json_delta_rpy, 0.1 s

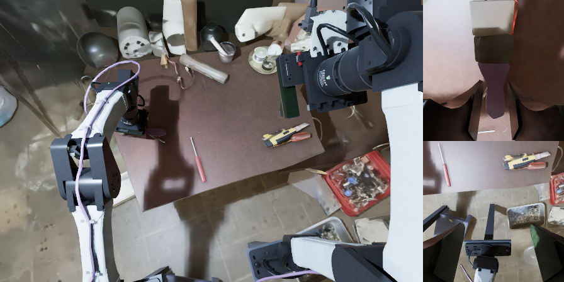R 279 -268 406, 47 0 -88, -3 -100 -1, 87. L 495 116 40, 10 19 -98, 94 -34 3, 32. Camera 93 -34 800, 37 -9 -93, -25 -97 0

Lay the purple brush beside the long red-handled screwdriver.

{"left": {"position": {"x": 0.6, "y": 0.1, "z": 1.0}, "grip": 0.00}}
